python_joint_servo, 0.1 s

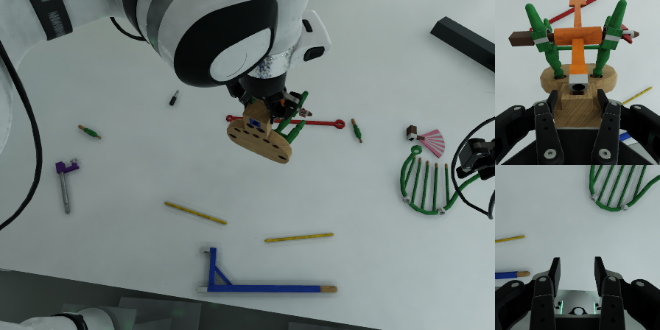R joints 17 -30 -12 -130 -7 102 6, 408 -383 311, 0 0 -100, 6 -100 0, 39. L joints -6 2 -40 -98 8 107 -24, 475 24 325, 16 -1 -99, -34 -94 -5, 53. Camera 140 8 756, 45 5 -89, 14 -99 1
right.servo_j([0.303, -0.520, -0.215, -2.264, -0.117, 1.784, 0.105])
right.gripper.move(0.039)
left.servo_j([-0.096, 0.036, -0.706, -1.703, 0.148, 1.866, -0.424])
left.gripper.move(0.053)

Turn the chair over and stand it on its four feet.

right.gripper.move(0.040)
left.servo_j([-0.095, 0.049, -0.708, -1.666, 0.155, 1.829, -0.180])
left.gripper.move(0.013)
